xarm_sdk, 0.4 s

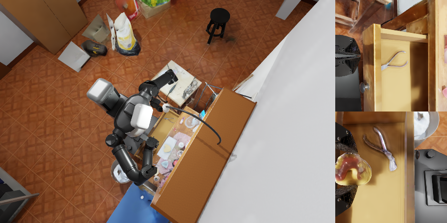R 196 -106 118, -3 -10 -99, 4 99 -10, 62. L 68 268 73, 63 -6 -77, -9 -100 0, 0. Camera 394 -177 1705, -16 28 -95, 87 49 0
right.set_servo_cartesian([196.4, -105.9, 117.6, -174.4, -1.3, 177.7])
right.set_gripper_position(570)
left.set_servo_cartesian([67.7, 268.3, 73.0, 180.0, -39.3, -5.4])
left.set_gripper_position(0)

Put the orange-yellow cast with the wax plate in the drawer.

right.set_servo_cartesian([189.4, -61.1, 76.4, -179.2, 3.0, 180.9])
right.set_gripper_position(433)
left.set_servo_cartesian([67.7, 268.0, 72.9, 180.1, -39.4, -5.5])
